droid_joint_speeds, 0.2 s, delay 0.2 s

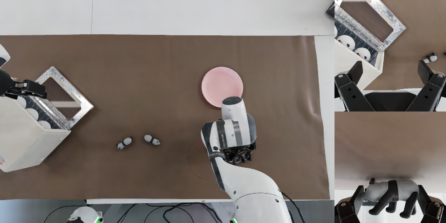R joints 71 30 -57 -125 12 92 -22, 313 -349 15, -72 -31 -62, 40 -92 1, 80. L joints -5 3 2 -91 -2 89 1, 556 413 325, -9 -2 -100, -1 -100 2, 88. Camera 448 -7 879, 11 0 -99, 0 -100 0

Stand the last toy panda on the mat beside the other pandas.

[0.48, -0.49, -0.38, 0.09, -0.10, -0.16, 0.39, 0.55, 0.00, 0.00, 0.00, 0.00, 0.00, 0.00, 0.00, 0.00]
